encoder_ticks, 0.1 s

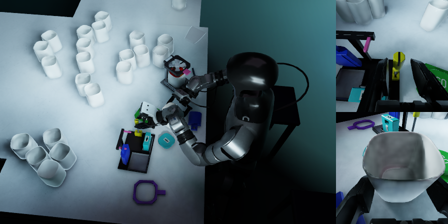R joints -25 -41 33 11 29 0 42, 284 -57 43, 33 84 -42, 93 -37 0, 72. L joints -42 8 -20 -3 -50 45 71, 389 70 105, 84 21 -50, 25 -97 0, 36. Camera 58 608 1090, 20 -53 -83, -94 -35 0
1761,1580,2428,2168,2376,2049,2522,72,1575,2134,1820,2010,1483,2565,2855,36

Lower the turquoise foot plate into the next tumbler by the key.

1761,1580,2428,2168,2376,2049,2522,59,1573,2139,1817,2029,1497,2544,2838,4
